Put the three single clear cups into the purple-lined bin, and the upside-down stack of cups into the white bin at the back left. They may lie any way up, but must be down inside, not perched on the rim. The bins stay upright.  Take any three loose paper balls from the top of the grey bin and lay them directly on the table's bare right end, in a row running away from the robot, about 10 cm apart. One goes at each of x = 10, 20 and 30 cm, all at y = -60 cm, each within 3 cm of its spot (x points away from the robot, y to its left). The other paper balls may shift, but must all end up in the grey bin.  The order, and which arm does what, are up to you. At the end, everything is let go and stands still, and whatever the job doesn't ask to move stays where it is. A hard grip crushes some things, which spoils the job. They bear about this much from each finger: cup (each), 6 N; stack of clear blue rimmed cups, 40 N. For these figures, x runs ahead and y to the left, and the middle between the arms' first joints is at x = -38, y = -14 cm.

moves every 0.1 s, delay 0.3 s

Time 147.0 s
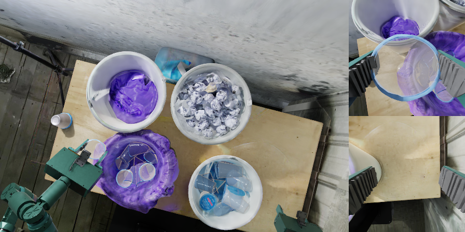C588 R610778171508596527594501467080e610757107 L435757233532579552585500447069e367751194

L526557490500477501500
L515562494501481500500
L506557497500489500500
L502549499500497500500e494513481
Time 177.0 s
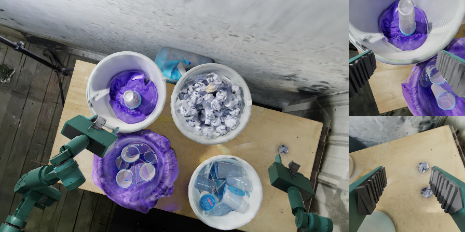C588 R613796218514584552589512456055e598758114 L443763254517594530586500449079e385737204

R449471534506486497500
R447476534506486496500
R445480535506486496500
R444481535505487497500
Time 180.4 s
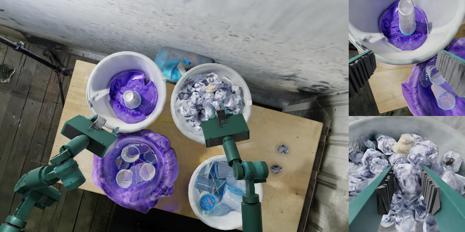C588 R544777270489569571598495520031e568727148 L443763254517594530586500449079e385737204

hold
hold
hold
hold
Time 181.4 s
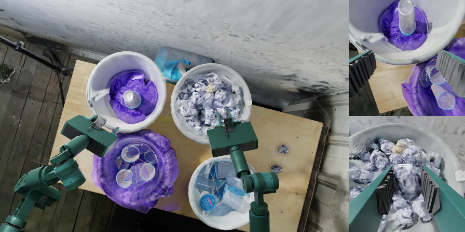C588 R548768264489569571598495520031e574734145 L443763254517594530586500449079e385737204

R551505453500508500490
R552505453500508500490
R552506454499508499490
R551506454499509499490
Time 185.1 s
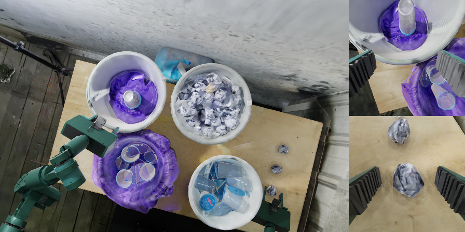C588 R614834178530570565593495463074e591772060 L443763254517594530586500449079e385737204

R500475500
R500488500
R501497500
hold
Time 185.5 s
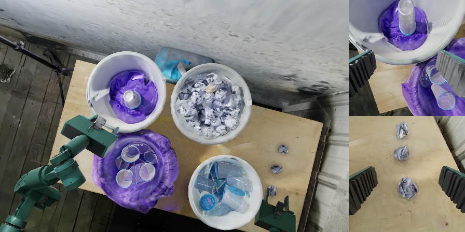C588 R614821179530569565593495462080e594771059 L443763254517594530586500449079e385737204

hold
hold
hold
hold
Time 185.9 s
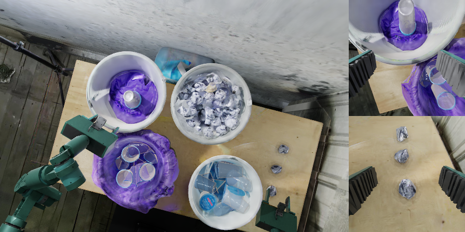C588 R614818178530569565593495463080e595771059 L443763254517594530586500449079e385737204

hold
hold
hold
hold
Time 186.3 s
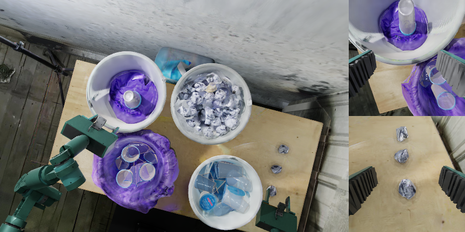C588 R614818178530569565593495463080e595771059 L443763254517594530586500449079e385737204

hold
hold
hold
hold
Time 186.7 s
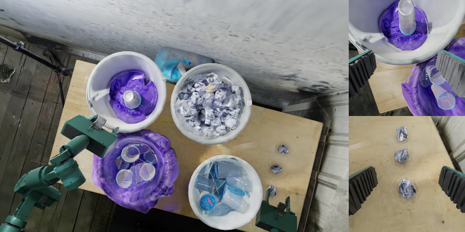C588 R614818178530569565593495463080e595771059 L443763254517594530586500449079e385737204

done
